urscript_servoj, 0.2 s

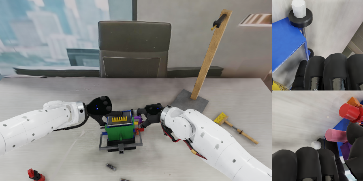R joints -64 -62 42 -73 -39 -9 14, 503 -47 52, -21 64 -73, -98 -12 18, 23, tips -17 -132 191, -8 -160 191, -19 -117 104, -8 -115 99, 5 -116 88. L joints 38 -55 -3 -56 78 -14 36, 543 95 51, 15 -24 -96, 57 -77 28, 63, tips -43 114 205, -31 187 200, -13 122 113, 1 121 103, 13 122 90. Camera 90 -16 695, 69 -1 -73, -2 -100 0
servoj([-1.1196, -1.0864, 0.7366, -1.2780, -0.6888, -0.1548, 0.2399]) # right
rq_move(194) # right
set_thumb([-0.017, -0.132, 0.191]) # right
set_index([-0.008, -0.160, 0.191]) # right
set_middle([-0.019, -0.117, 0.104]) # right
set_ring([-0.008, -0.115, 0.099]) # right
set_little([0.005, -0.116, 0.088]) # right
servoj([0.6706, -0.9592, -0.0570, -0.9779, 1.3565, -0.2361, 0.6355]) # left
rq_move(81) # left
set_thumb([-0.043, 0.114, 0.205]) # left
set_index([-0.031, 0.187, 0.200]) # left
set_middle([-0.013, 0.122, 0.113]) # left
set_ring([0.001, 0.121, 0.103]) # left
set_little([0.013, 0.122, 0.090]) # left

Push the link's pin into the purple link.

servoj([-1.1197, -1.0819, 0.7422, -1.2794, -0.6881, -0.1509, 0.2414]) # right
rq_move(186) # right
set_thumb([-0.016, -0.132, 0.191]) # right
set_ring([-0.009, -0.115, 0.098]) # right
rq_move(75) # left
